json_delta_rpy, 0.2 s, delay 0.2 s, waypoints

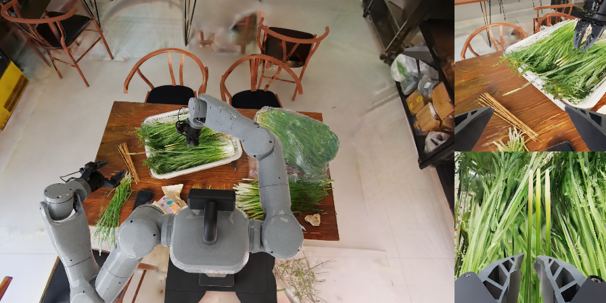R 454 153 145, -11 33 -94, 94 34 0, 17. L 259 416 252, 76 -28 -59, -37 -93 -3, 79. Camera -148 -41 1213, 47 1 -88, 6 -100 2

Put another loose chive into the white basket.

{"right": {"position": {"x": -15.6, "y": -31.1, "z": 12.8}, "rotation": {"roll": -0.2, "pitch": -0.2, "yaw": -0.1}, "grip": 0.23}}
